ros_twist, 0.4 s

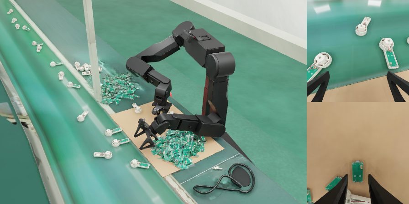R 238 11 25, 1 1 -100, 67 -74 0, 34. L 449 226 66, 80 -2 -60, -2 -100 1, 99. Camera 823 1487 1213, -28 -78 -56, -94 34 0

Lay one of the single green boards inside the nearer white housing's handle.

right_twist: {linear: {x: 0.004, y: 0.004, z: -0.021}, angular: {x: 0.00, y: 0.00, z: 0.00}}
right_gripper: {position: 0.034}
left_twist: {linear: {x: 0.000, y: 0.000, z: 0.000}, angular: {x: 0.00, y: 0.00, z: 0.00}}
left_gripper: {position: 0.099}
